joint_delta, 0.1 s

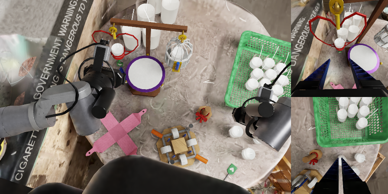R joints -79 -69 99 -102 -61 46 -14, 415 -280 105, 34 -4 -94, -12 -99 0, 11. L joints -28 54 -44 -126 4 78 19, 446 218 187, 76 8 -65, 8 -100 -3, 66. Camera 138 7 914, 30 9 -95, 27 -96 0

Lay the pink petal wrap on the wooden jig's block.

R500500500500500500500499 L528524511461551505546501
